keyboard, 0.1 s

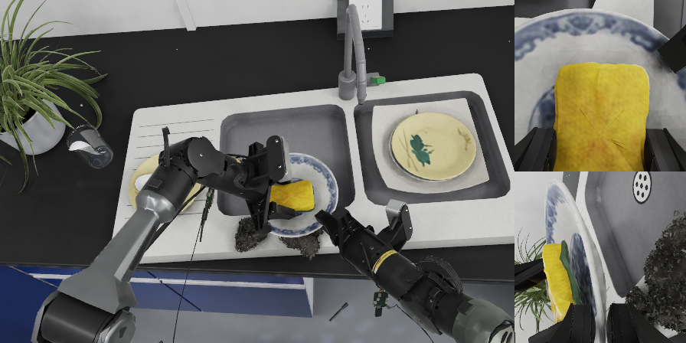R 10 696 284, -60 36 72, 25 93 -26, 5. L -58 682 331, 58 81 7, 6 4 -100, 45. Camera 855, -14 86 49, 99 16 0

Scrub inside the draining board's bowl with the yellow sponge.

R> r1 x5 L> d1 r11 w11 i1 q3 x4
